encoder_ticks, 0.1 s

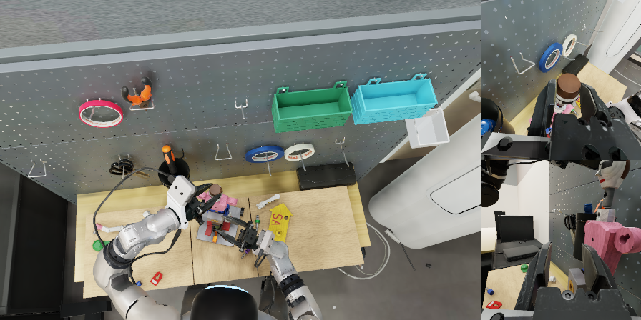R joints -22 -13 32 20 37 -32 49, 262 46 283, 30 89 34, 95 -31 -1, 34. L joints -55 60 -5 -25 -93 68 11, 320 68 393, 66 -65 -38, -70 -71 -1, 29. Camera 75 -10 1257, 36 2 -93, 8 -100 1
1801,1901,2409,2280,2464,1686,2605,34,1423,2736,1995,1759,992,2819,2172,29

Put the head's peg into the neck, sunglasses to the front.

1801,1901,2409,2280,2464,1686,2605,34,1432,2735,2000,1761,1006,2812,2157,0
